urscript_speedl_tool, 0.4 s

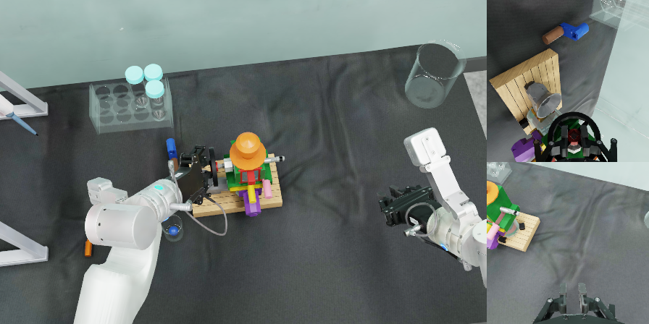R 240 909 385, -33 70 63, 88 0 47, 16. L -65 956 456, 40 65 65, -9 -68 73, 16. Camera 1083, 0 90 44, 100 0 0

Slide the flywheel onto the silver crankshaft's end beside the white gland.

speedl(in_tool([0.000, 0.000, 0.000, 0.00, 0.00, 0.00]), a=5) # right
rq_move(199) # right
speedl(in_tool([-0.021, -0.002, 0.011, 0.00, 0.00, 0.00]), a=5) # left
rq_move(255) # left
